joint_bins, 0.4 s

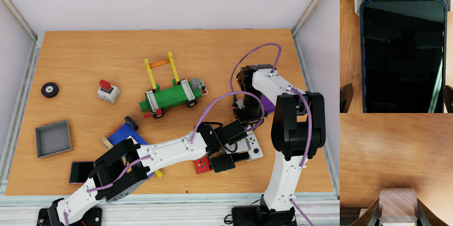R joints 4 125 87 -76 4 -9, 300 -295 19, -41 -10 -91, 24 -97 0, 32. L joints -66 136 108 -40 4 12, 213 -194 25, 9 -37 -93, -98 -21 -1, 92. Camera 0 -3 863, 40 -1 -92, -1 -100 1

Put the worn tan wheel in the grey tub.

127 129 129 127 128 127 48 129 123 147 104 127 128 255
